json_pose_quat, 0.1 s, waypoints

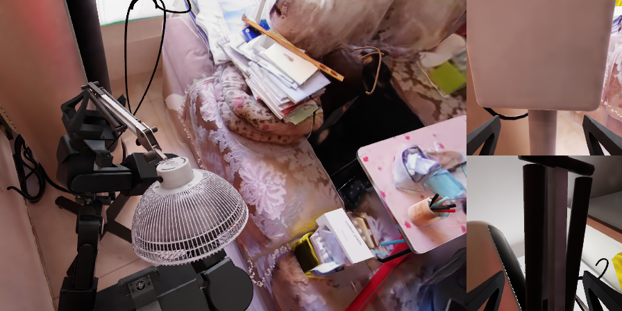R 430 -39 1014, 19 -52 83, 1 -85 -53, 75. L 494 29 537, 92 -38 11, -37 -93 -7, 79. Camera -13 2 1596, 35 -36 -86, -40 -89 21
{"right": {"position": [0.430, -0.039, 1.014], "rotation": [0.030, -0.089, 0.274, -0.957], "gripper": 0.075}, "left": {"position": [0.494, 0.029, 0.537], "rotation": [0.118, 0.650, -0.151, 0.735], "gripper": 0.079}}

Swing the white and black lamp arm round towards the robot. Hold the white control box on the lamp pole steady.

{"right": {"position": [0.430, -0.039, 1.012], "rotation": [0.030, -0.092, 0.274, -0.957], "gripper": 0.076}, "left": {"position": [0.493, 0.029, 0.530], "rotation": [0.115, 0.658, -0.153, 0.729], "gripper": 0.080}}
